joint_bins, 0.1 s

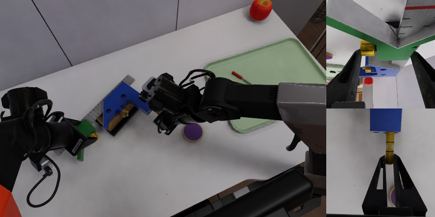R joints 48 118 -96 39 -11 17, 326 -11 88, 44 23 -87, 46 -89 1, 9. L joints -11 108 -85 45 -22 -130, 361 197 92, 22 -44 -87, 90 44 0, 62. Camera 91 90 687, 38 -17 -91, -40 -92 0

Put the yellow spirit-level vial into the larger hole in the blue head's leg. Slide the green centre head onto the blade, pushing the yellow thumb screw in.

127 129 126 129 128 127 0 128 128 128 128 128 128 136
